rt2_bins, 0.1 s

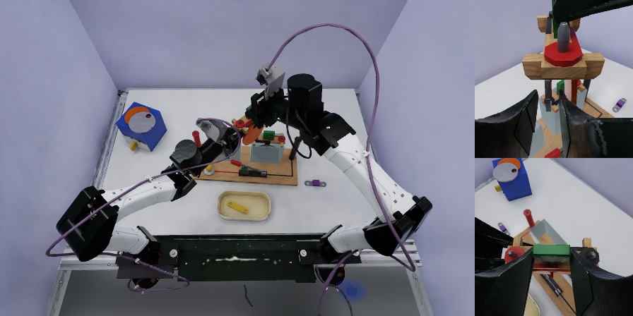R 332 -41 369, 67 67 -32, 70 -71 0, 40. L 316 1 281, 70 -70 15, -71 -70 -1, 24. Camera -167 9 942, 50 -1 -86, 0 -100 0

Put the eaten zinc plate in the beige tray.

0 128 128 128 128 128 128 179 128 128 128 128 128 128 184
